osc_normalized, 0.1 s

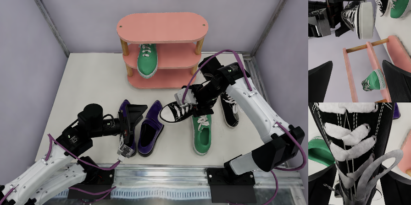R 235 -138 230, -2 50 -87, 93 33 17, 74. L 169 68 294, 22 -95 -23, 6 25 -97, 88. Camera -165 7 947, 51 2 -86, 1 -100 -2

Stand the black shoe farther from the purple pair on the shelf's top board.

[0.000, 0.000, 0.000, 0.000, 0.000, 0.000, 0.25, -0.001, -0.001, 0.002, 0.000, 0.000, 0.000, -1.00]
